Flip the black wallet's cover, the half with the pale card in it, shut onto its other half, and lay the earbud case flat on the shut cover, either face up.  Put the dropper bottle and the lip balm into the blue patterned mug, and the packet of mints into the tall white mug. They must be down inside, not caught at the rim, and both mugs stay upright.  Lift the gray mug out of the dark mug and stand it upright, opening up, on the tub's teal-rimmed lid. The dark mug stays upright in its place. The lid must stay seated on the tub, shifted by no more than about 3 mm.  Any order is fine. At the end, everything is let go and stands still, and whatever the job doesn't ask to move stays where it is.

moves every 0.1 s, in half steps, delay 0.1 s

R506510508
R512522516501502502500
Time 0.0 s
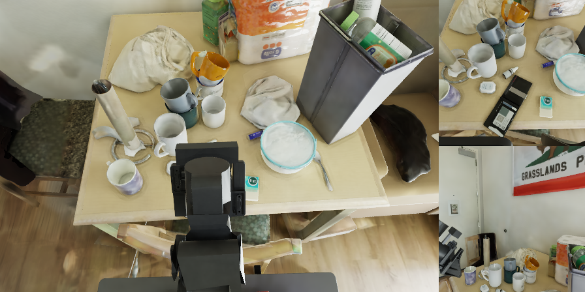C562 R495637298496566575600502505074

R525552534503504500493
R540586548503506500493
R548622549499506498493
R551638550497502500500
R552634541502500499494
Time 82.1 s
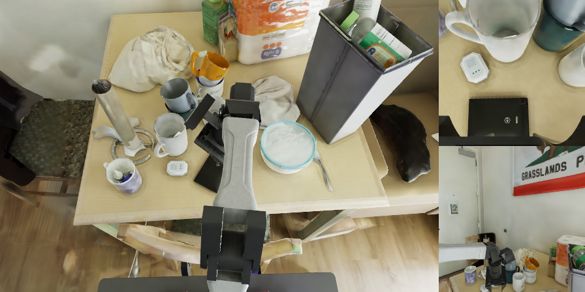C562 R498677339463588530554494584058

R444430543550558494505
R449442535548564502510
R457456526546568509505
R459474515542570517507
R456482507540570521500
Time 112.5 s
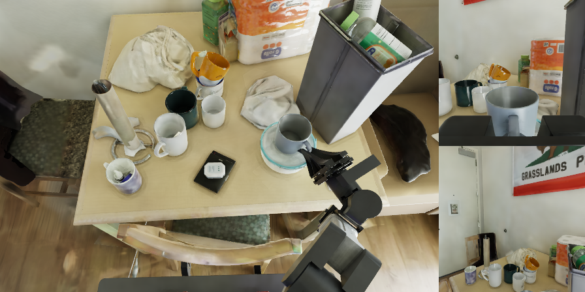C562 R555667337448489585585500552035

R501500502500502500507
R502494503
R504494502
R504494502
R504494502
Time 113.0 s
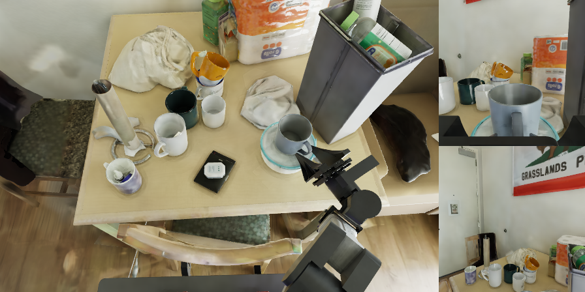C562 R555668337448490585585501553042

R512476489
R518460477
R526436461
R533414447
R523414456505500494500
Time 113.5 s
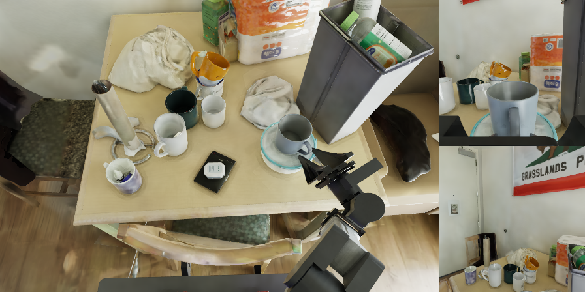C562 R560664333451490586587504550042

R507428473507496493500
R492454486505494494500
R486470491504494495500
R488472494504494492500
R488472494504494492500
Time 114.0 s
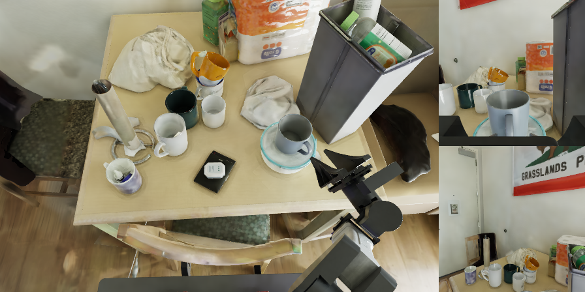C562 R562660330451490587587504549042

R489472495505496494500
R492472496505498494500
R494480499504498495500
R497492500
hold
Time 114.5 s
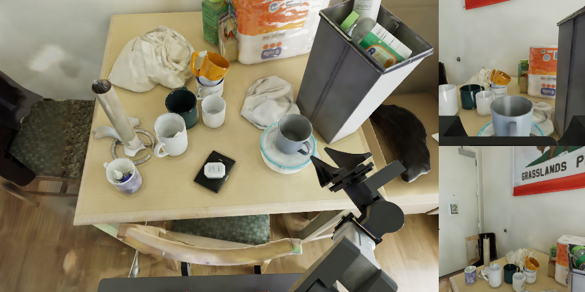C562 R561656330449489585586499551042

R498506501
R501506502
R501506502
R501506502
R501506502
R501506502
R501506502
R501506502
R501506502
R501506502
R501506502
R503504500
R503506500
R503506500
R503504500
R501504502
R503504500
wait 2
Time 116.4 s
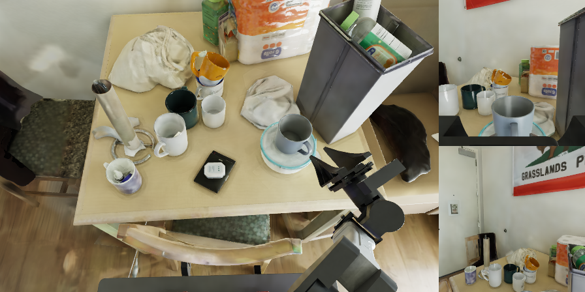C562 R561656330449490585586500552042

hold
hold
hold
hold
hold
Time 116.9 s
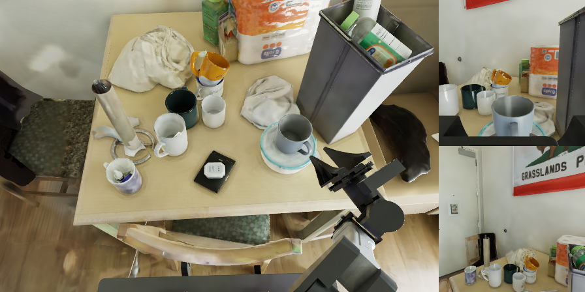C562 R561656330449490585586500552042

done
